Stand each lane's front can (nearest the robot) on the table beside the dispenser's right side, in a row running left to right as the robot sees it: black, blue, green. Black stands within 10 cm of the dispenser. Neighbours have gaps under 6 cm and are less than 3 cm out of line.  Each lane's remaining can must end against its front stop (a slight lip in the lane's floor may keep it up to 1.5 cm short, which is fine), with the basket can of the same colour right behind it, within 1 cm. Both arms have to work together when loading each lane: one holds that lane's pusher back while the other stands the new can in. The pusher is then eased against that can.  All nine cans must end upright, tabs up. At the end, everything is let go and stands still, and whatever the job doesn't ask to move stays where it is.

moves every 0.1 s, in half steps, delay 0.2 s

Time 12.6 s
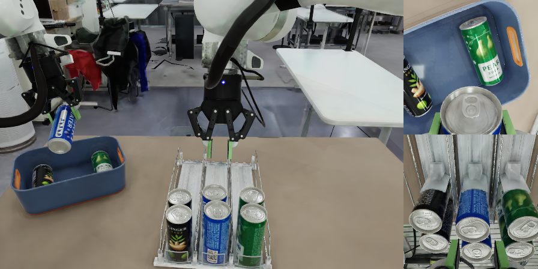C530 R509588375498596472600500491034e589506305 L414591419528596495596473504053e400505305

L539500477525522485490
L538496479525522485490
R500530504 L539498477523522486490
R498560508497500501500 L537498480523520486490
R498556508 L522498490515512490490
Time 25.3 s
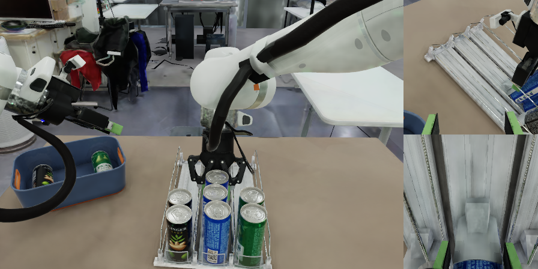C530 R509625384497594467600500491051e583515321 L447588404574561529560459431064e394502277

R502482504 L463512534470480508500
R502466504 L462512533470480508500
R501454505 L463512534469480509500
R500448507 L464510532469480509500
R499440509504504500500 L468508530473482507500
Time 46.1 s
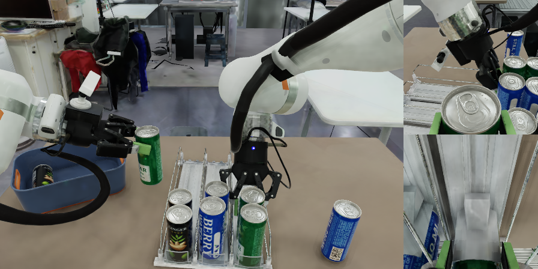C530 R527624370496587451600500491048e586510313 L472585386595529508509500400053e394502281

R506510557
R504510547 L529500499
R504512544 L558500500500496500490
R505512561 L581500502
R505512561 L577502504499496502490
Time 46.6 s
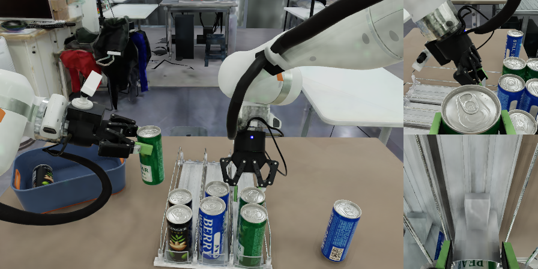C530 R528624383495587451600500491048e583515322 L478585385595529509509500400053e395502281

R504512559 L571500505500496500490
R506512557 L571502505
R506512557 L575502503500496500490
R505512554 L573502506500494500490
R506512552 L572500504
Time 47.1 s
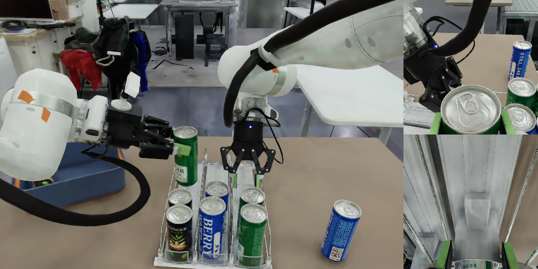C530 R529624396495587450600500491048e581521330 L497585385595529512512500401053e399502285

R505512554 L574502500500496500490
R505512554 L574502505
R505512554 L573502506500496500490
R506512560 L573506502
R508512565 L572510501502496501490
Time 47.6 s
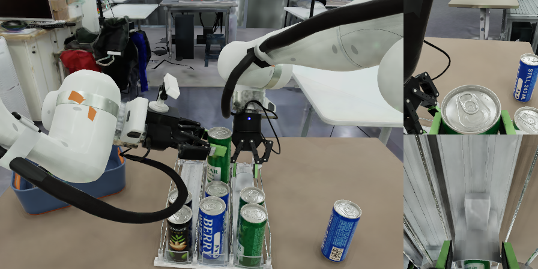C530 R530624407495587450600500491048e580529337 L515586385595529515515500401053e406502290

R506512552 L553510501
R504512528 L545516506500500500490
R501512510 L543524507500504500490
R501512505 L533544520500512500490
R501514505 L518552532500518500490
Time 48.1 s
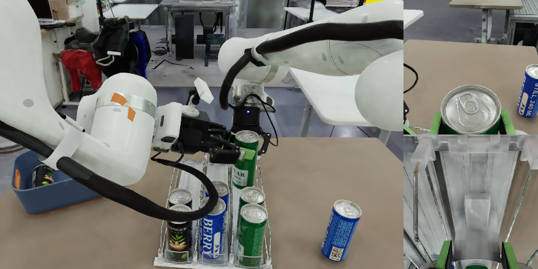C530 R530624415495587450600500491048e579536343 L528589385594529515516500401053e413504298

R501514505 L500554542498526499490
R500512507 L502548536500526500490
R502512508 L507534523500518500490
R502514508 L507528511500510500490
R500514507 L504528500
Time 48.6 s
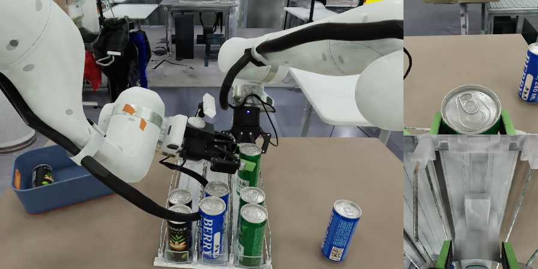C530 R530624415495587450600500491048e579536343 L531602393596529498498500400053e420510312

R500512507 L502530504
R502512508 L501518505
R502512508 L502510504
R502512508 L502514501
R502512508 L502518501
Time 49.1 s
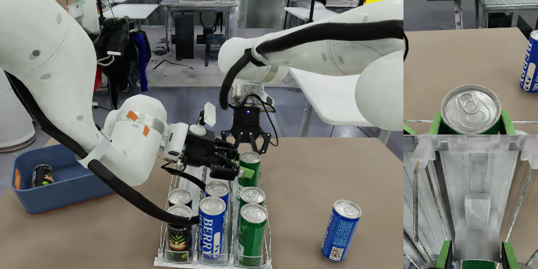C530 R530624415495587450600500491048e579536343 L531607393595530496496500400053e423512317

R502512508 L502518501
R500512507 L502514501
R500512507 L502512501
R502512508 L503508502500502500514
R502512508 L502506501500502500511
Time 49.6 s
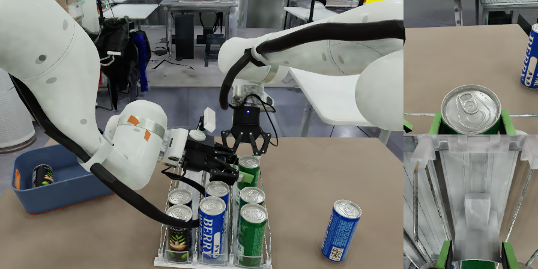C530 R530624415495587450600500491048e579536343 L531611393595529496496500400053e424513318

R500512507 L502506501500502500511
R502512508 L500506500499500502506
R502512508 L500506500
R500512507 L501506498
R500512507 L501506498
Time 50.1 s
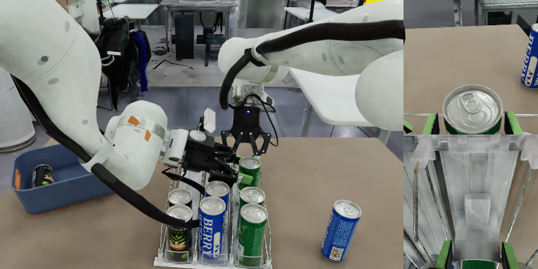C530 R530624415495587450600500491048e579536343 L531611393596529495495500400064e424514319

R502512508 L501506498
R502512508
R502512508
R500512507
R500512507
R502512508
R502512508
R500512507
R502512508 L482476503
R502512508 L463452503
R502512508 L461450502
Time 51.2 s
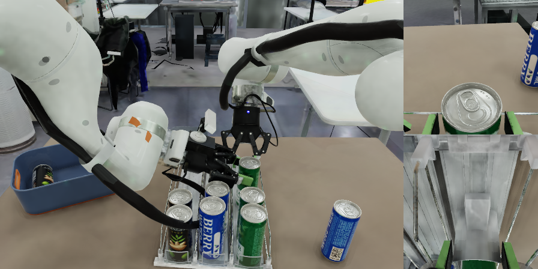C530 R530624415495587450600500491048e579536343 L531611394595530495495500400064e423513318

R500512507 L453462493
R500512507 L449474492
R502512508 L438464495
R500512488 L435462491
R499510471 L436472490498498499500
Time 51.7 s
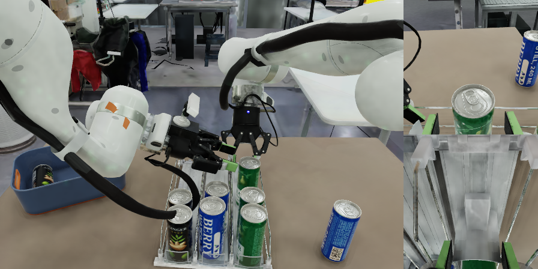C530 R530624415495587450600500491048e579534342 L518599394595530496495500400064e416508311

R498510457 L432472489499496497500
R499510474 L454480491
R498508476 L457482490500492500500
R499508471 L448482494500486500500
R497506458 L428472492500482500500
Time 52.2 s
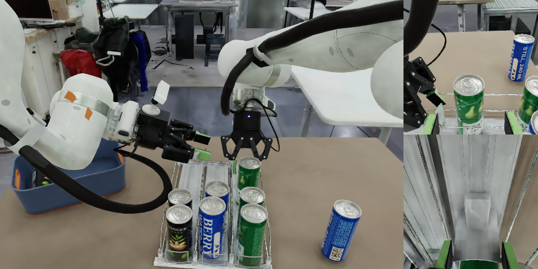C530 R530624407495587451600500491048e580529337 L505594393596529498498500400064e409505303

R499506474 L451480489501490498500
R500506481 L457486493500490500500
R498506480 L448484497500486500500
R499506471 L427472494501482498500
R500506481 L453480486501490498500
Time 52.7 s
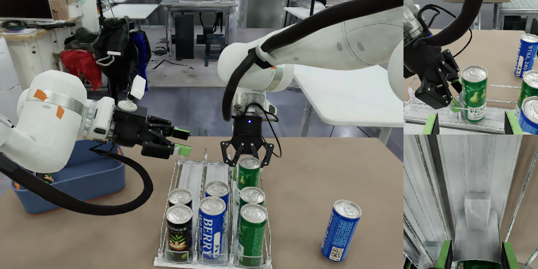C530 R529624399495587451600500491048e581523332 L490589393595530511512500401064e402502291

R500504484 L457486490500490500500
R499504483 L448484497499486502500
R498504476 L428472492500482500500
R500504484 L453482486500490500500
R499504478 L467502501491488507500
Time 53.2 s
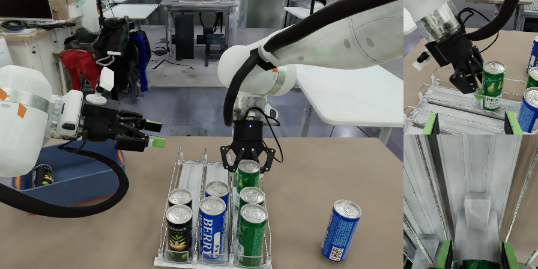C530 R528624393496587451600500491048e582520328 L475583392593530524525500403064e396502279

R497504470 L466514514480480514500
R497504458 L455510517477476519500
R497504458 L454504510478478517500
R499504471 L453510512476478516500
R498504480 L455514513476476516500
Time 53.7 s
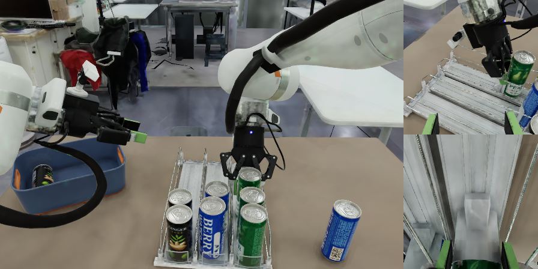C530 R528624384496587451600500491048e583516323 L464584395584544533542489410064e394503270

R500502493503500499514 L455510513478476517500
R500498500503500499505 L455508513478478517500
R501498503500500500505 L452510513475478518500
R501496503 L452512513475478518500
R501496503 L454512514477476519500
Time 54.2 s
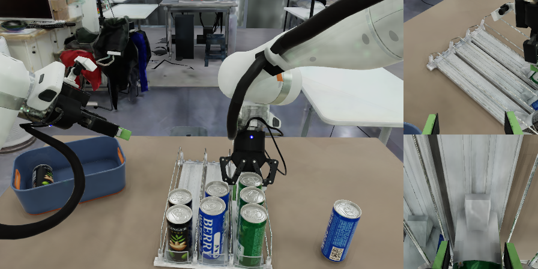C530 R527625382496587452600500491052e584514320 L454587398570561538560480423064e395503266

R501496503 L454512514477476519500
R502482504 L454512514477476519500
R501466505 L454512514475478518500
R501454505 L454512514476478516500
R501452503 L454512514475478518500
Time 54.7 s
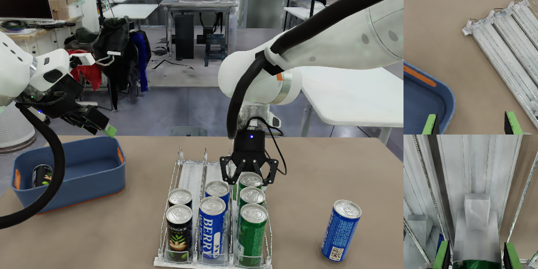C530 R528623382496587451600500492052e584514319 L440590403548580536580477445064e401503267

R502442504511504497500 L461510511479480515500
R500432507521506496500 L464508509480482514500
R498428503524506498500 L469508509484484511500
R498432499523506497500 L467508508483484513500
R501438505523508497500 L468508511483484513500
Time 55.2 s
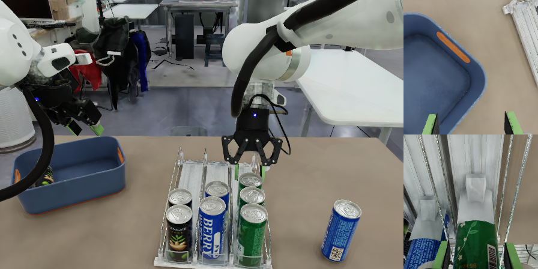C530 R528607384496592462599500488052e588509312 L430592406531591528591479465064e405502273

R499440502521506496500 L470508508484486511500
R497454477519514495513 L465508512481482512500
R494472459517522494513 L459510510477478514500
R492486439516528496510 L451508515475478518500
R493488430515530495500 L453510516475478518500
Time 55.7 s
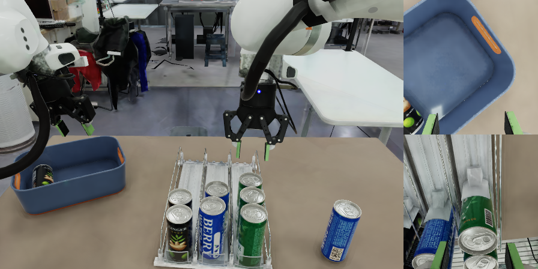C530 R528595383496597477598499479059e593504299 L422594409519596518597485481064e406502281

R494498429513530494500 L454510514475476518500
R492498432513530494500 L455508513475476518500
R492494432515532495500 L454508514475478518500
R494494431515532495500 L454508514475478518500
R494496429515530495500 L456508515476478516500
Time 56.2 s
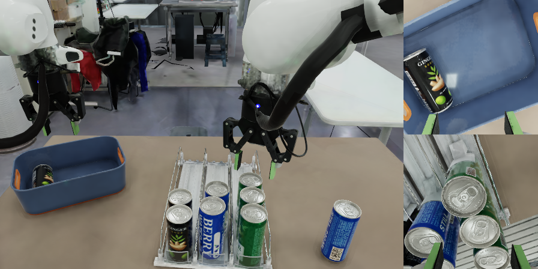C530 R526593364498600491587498450065e602501279 L409596413500600497600501507064e403503298

R493496430513530494500 L457506514476476516500
R495496462508518498500 L463512511476476516500
R497496489503506499500 L469520509475478518500
R500498507 L483530506476480516500
L491530504480482514500
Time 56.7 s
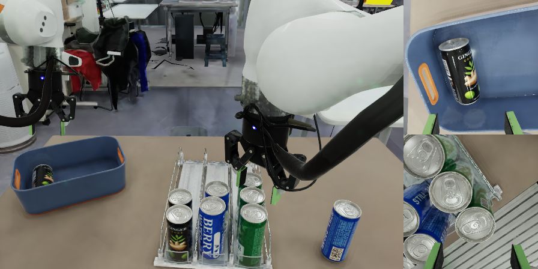C530 R525592351500600500575500434065e608502267 L398600416488596475594519527064e398508315

R497496498 L495524501485486510500
R498496499 L497518498489490507500
L498516496491492507500
L499514497492492505500
L501514498492494505500
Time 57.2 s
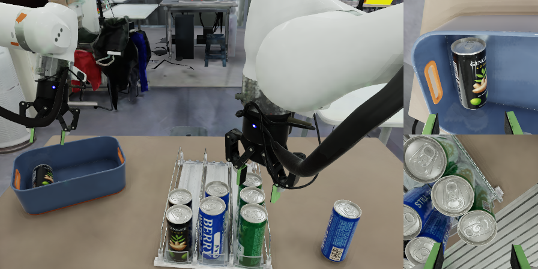C530 R525592352500600500575499434065e607502267 L396607416483591461588532535064e397515328

L499512497492494505500
L501512498492494505500
L501512498493494503500
L498506499
hold
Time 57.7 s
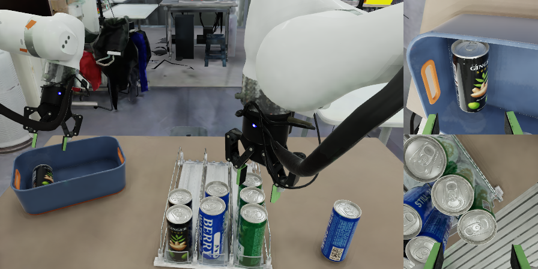C530 R525592352500600500575499434065e607502267 L397611416482587455585537538064e397518332

L499496497
L500496496
hold
hold
hold
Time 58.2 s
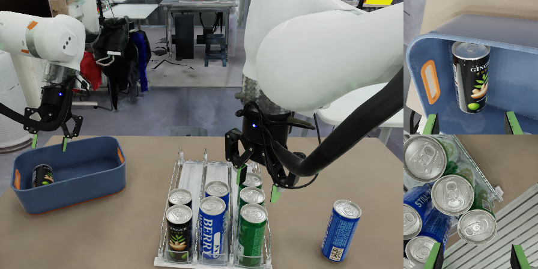C530 R525592352500600500575499434065e607502268 L397611416482587454584538538064e397519333

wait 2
R499530497
R499560497
R498558499
R498544503
R499534502
R499546502
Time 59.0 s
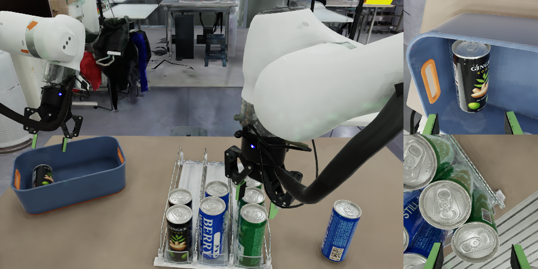C530 R525602351500600499575499434065e606502270 L397611416482587454585538538064e397519333

R496546502
R498522503502500501460
R499508502502500501460
R502500501500500500460
R502502501500500500460
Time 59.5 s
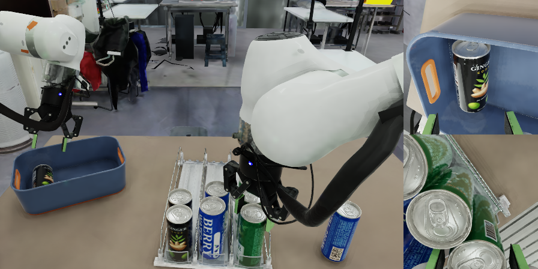C530 R525609351500600500575500434053e604502272 L397611416482587454585537538064e397519333

R502502501500500500460
R502502501500500500460
hold
hold
R500470500
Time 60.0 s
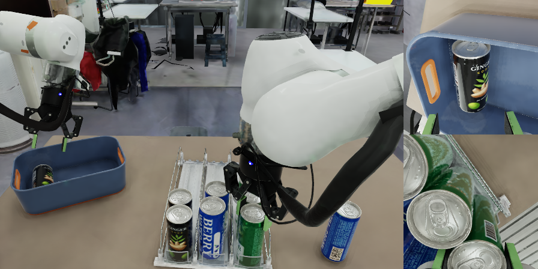C530 R525609351500600500575500434053e605502271 L397611416482587454585537538064e397519333

R500438500
R498418492
R498428485
R497468458
R492488439
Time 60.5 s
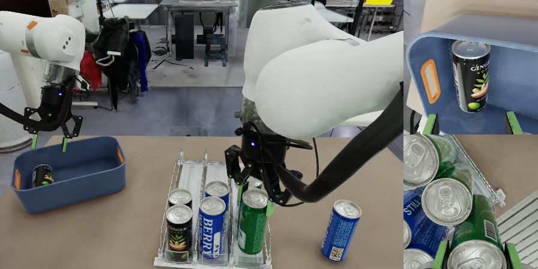C530 R525597350500600500575500434053e608503266 L397611416482587454585537538064e397519333

R496496430
R500492434
R533492461
R558494481
R576496494
